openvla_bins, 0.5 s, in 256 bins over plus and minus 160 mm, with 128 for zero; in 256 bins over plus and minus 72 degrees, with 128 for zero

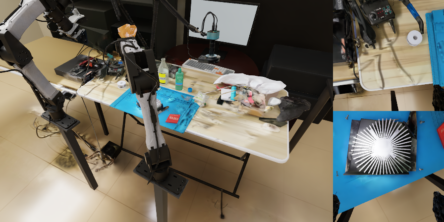R -122 -105 963, 23 65 72, 65 45 -61, 94. L -442 -361 987, 26 37 89, 84 37 -40, 94. Camera 702, 0 -75 -66

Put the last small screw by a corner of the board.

128 128 128 128 127 128 254 128 128 128 128 128 128 254
